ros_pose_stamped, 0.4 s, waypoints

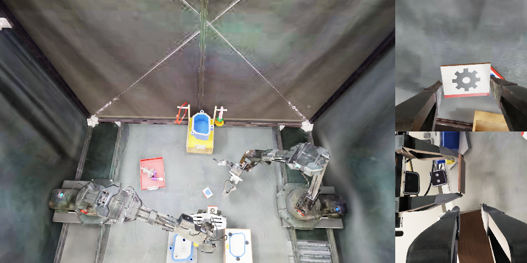R 29 -111 79, -74 58 -34, 31 -15 -94, 18. L -36 -59 65, 47 -24 -85, 7 97 -24, 43. Camera -167 16 1135, 44 0 -90, 2 -100 1
right_pose: {position: {x: 0.0293, y: -0.1109, z: 0.0789}, orientation: {x: -0.721, y: -0.384, z: 0.235, w: 0.526}}
right_gripper: {position: 0.0179}
left_pose: {position: {x: -0.0357, y: -0.0592, z: 0.0655}, orientation: {x: 0.005, y: 0.962, z: -0.125, w: 0.243}}
left_gripper: {position: 0.0429}

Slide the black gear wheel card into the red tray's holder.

right_pose: {position: {x: 0.0255, y: -0.1071, z: 0.0793}, orientation: {x: -0.725, y: -0.388, z: 0.229, w: 0.521}}
right_gripper: {position: 0.0168}
left_pose: {position: {x: -0.0360, y: -0.0610, z: 0.0692}, orientation: {x: 0.004, y: 0.962, z: -0.127, w: 0.243}}
left_gripper: {position: 0.0284}
